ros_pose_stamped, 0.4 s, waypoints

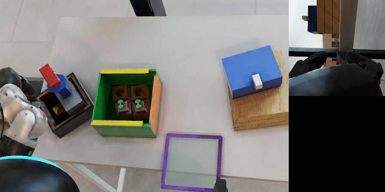R 185 -138 4, 100 -5 3, 3 -2 -100, 36, tips -21 65 130, -23 108 124, -51 43 53. L 326 261 106, 15 -22 -96, 78 62 -2, 26, tips 20 64 126, 15 92 124, 47 33 51. Camera 1 -199 854, 40 25 -88, 12 -97 -23
right_pose: {position: {x: 0.1855, y: -0.1382, z: 0.0042}, orientation: {x: -0.484, y: 0.499, z: -0.524, w: 0.492}}
right_gripper: {position: 0.0364}
right_thumb: {thumb_x: -0.0209, thumb_y: 0.0651, thumb_z: 0.1299}
right_index: {index_x: -0.0230, index_y: 0.1082, index_z: 0.1244}
right_middle: {middle_x: -0.0507, middle_y: 0.0426, middle_z: 0.0533}
left_pose: {position: {x: 0.3259, y: 0.2610, z: 0.1065}, orientation: {x: 0.431, y: 0.893, z: -0.067, w: 0.115}}
left_gripper: {position: 0.0265}
left_thumb: {thumb_x: 0.0197, thumb_y: 0.0637, thumb_z: 0.1261}
left_index: {index_x: 0.0153, index_y: 0.0916, index_z: 0.1240}
left_middle: {middle_x: 0.0471, middle_y: 0.0332, middle_z: 0.0507}

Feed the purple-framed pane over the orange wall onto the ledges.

right_pose: {position: {x: 0.1894, y: -0.1132, z: 0.0046}, orientation: {x: -0.481, y: 0.500, z: -0.525, w: 0.493}}
right_gripper: {position: 0.0331}
right_thumb: {thumb_x: -0.0209, thumb_y: 0.0646, thumb_z: 0.1300}
right_index: {index_x: -0.0229, index_y: 0.1080, index_z: 0.1243}
left_pose: {position: {x: 0.3257, y: 0.2609, z: 0.1061}, orientation: {x: 0.430, y: 0.893, z: -0.066, w: 0.115}}
left_gripper: {position: 0.0316}
left_thumb: {thumb_x: 0.0197, thumb_y: 0.0641, thumb_z: 0.1261}
